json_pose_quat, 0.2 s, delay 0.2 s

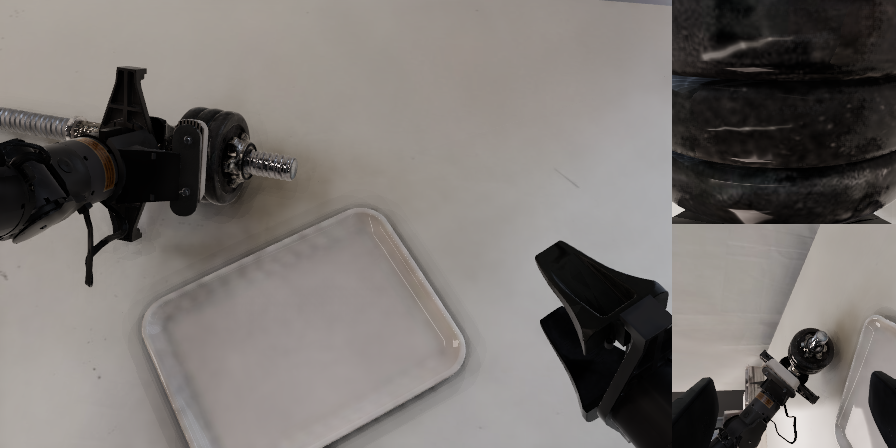R 297 -148 203, 80 56 -23, -8 -28 -96, 80. L 500 202 35, 69 -21 -69, -70 3 -71, 23. Camera 92 -18 647, 48 5 -88, 11 -99 0
{"right": {"position": [0.297, -0.148, 0.203], "rotation": [0.523, -0.725, 0.298, -0.334], "gripper": 0.080}, "left": {"position": [0.500, 0.202, 0.035], "rotation": [0.205, -0.610, 0.688, -0.335], "gripper": 0.023}}

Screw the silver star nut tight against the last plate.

{"left": {"position": [0.518, 0.162, 0.021], "rotation": [0.198, -0.643, 0.693, -0.257], "gripper": 0.000}}
